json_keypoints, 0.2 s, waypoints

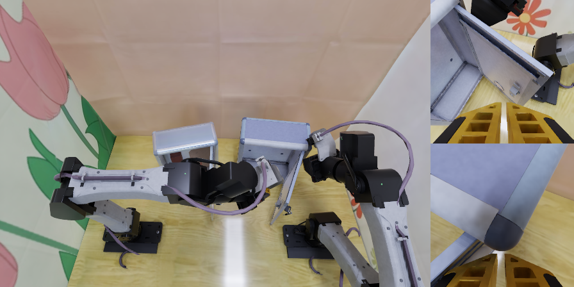R 174 -258 237, 60 27 -75, 40 -92 -2, 5. L 67 -109 280, 28 -74 -61, -94 -35 -1, 3. Camera -163 1 873, 53 3 -85, 3 -100 -2
{"right": {"points": [102.0, -290.8, 326.7, 169.3, -246.5, 236.9, 179.1, -269.2, 236.5]}, "left": {"points": [33.2, -20.2, 353.0, 56.2, -113.5, 280.2, 77.8, -105.5, 280.4]}}

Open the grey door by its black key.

{"right": {"points": [112.4, -293.6, 327.6, 179.1, -248.8, 237.6, 189.4, -271.2, 237.5]}, "left": {"points": [26.3, 5.9, 382.6, 61.7, -86.6, 314.0, 81.7, -76.1, 313.8]}}
